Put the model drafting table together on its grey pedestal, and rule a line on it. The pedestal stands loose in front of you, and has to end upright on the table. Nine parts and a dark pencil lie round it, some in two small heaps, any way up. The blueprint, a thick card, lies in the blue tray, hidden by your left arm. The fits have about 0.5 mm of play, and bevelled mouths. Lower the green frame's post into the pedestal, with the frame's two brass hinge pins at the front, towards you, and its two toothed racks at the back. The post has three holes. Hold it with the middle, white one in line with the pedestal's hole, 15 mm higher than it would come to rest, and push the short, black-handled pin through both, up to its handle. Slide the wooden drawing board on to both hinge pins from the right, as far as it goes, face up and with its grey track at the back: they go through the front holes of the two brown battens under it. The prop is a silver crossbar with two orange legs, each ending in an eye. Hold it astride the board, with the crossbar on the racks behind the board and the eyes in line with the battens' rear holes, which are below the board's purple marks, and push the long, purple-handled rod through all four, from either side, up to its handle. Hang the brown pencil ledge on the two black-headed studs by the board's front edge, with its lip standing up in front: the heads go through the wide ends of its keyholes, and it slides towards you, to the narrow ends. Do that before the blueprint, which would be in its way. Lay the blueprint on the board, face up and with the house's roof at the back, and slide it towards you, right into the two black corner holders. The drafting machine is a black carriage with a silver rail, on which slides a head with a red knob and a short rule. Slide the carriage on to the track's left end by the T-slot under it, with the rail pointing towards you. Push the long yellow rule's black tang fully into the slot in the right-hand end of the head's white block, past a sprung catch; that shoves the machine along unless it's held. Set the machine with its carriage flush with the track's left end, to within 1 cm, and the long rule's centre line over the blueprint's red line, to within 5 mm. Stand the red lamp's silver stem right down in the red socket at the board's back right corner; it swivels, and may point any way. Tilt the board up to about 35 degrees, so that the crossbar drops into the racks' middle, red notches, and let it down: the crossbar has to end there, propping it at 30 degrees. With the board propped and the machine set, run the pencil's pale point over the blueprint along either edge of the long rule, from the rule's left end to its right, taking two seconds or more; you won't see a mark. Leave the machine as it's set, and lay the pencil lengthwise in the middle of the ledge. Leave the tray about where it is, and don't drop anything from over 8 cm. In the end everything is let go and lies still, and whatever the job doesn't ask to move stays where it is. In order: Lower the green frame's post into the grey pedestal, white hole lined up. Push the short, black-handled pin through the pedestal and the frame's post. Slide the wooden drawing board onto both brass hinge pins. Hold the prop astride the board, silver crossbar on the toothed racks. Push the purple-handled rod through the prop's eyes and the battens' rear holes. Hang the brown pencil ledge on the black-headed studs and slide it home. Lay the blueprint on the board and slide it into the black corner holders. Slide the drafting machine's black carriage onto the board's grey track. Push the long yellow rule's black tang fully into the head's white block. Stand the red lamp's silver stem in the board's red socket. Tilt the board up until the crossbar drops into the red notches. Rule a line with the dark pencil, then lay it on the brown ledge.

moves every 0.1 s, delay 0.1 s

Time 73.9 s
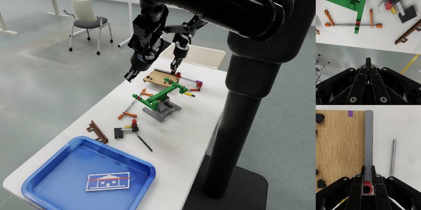C537 R523655531477596512453500412016e584553527 L471615442458582540548483586000e497515378

hold
hold
hold
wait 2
R500502499
R500502498
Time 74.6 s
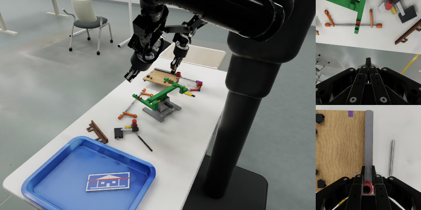C537 R523654531476596513453500412016e584553527 L471615442458582540548483586000e497515378

R501502497
R501502497
R501501498
hold
hold
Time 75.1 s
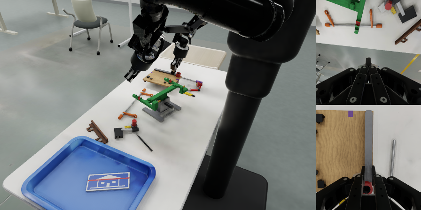C537 R523655531477596512453500412016e584552528 L471615442458582540548483586000e497515378

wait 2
R502488503500498502490
R505477506499496503490
R509468510498491508490
R510460513497485512490
R510459508495480514490
R510460502494476515490
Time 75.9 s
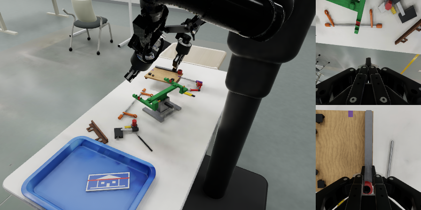C537 R525648532468595506463494407016e591547533 L471615442458582540548483586000e497515378

R507463493493473514490
R505466485493471514490
R502470475494469512490
R499473468495468510490
R495477459497467507490
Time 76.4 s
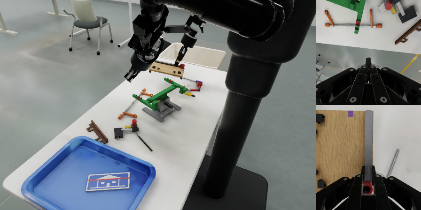C537 R526639527457590489492484402016e597540538 L471615442458582540548483586000e497515378

R492480454498466506490
R488483448501466503490
R486485445502466502490e471487490
R488489454503473501490
R487489454505473500490
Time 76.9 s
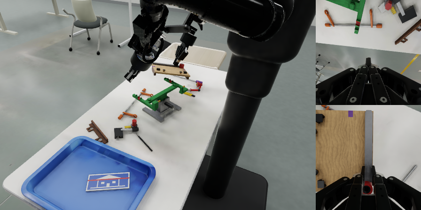C537 R523634513460588476523485404016e594537537 L471615442458582540548483586000e497515378

R484489453507473499490
R487491462506478499490
R484489459508477498490
R482488457510476497490
R478485454513474497490
